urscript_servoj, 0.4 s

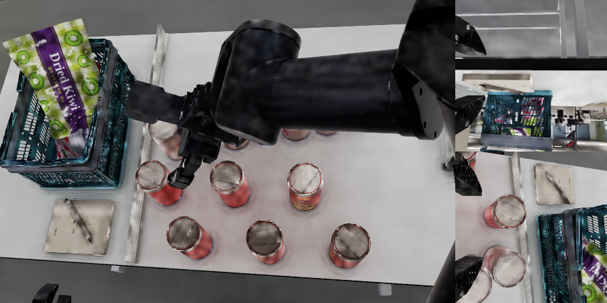R joints 88 -149 -63 -98 -70 29 12, 427 10 169, 7 52 -85, 99 -13 0, 79. L joints 43 35 -29 -94 126 -24 -44, 183 289 32, 95 -4 -31, 31 -2 95, 54. Camera 145 -206 866, 38 16 -91, 3 -99 -16
servoj([1.5439, -2.5971, -1.1063, -1.7165, -1.2156, 0.5121, 0.2177]) # right
rq_move(52) # right
servoj([0.7474, 0.6122, -0.5010, -1.6373, 2.1929, -0.4196, -0.7734]) # left
rq_move(116) # left

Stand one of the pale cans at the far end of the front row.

servoj([1.5220, -2.4744, -1.0813, -1.7400, -1.1966, 0.4875, 0.2440]) # right
rq_move(50) # right
rq_move(114) # left
